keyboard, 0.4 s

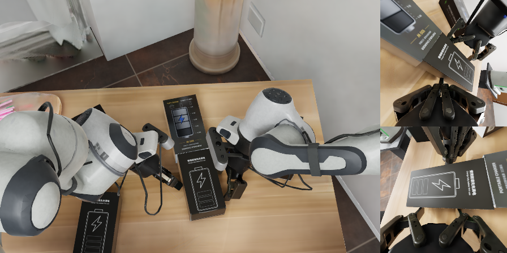R 87 1255 454, -33 89 -30, -21 24 95, 87. L -34 1244 454, 63 75 -20, 51 -59 -62, 0. Camera 1274, 0 89 46, 100 0 0

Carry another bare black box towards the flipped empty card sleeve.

R> d30 f9 s4 l3 L> a23 f4 s6 i1 e1 j2
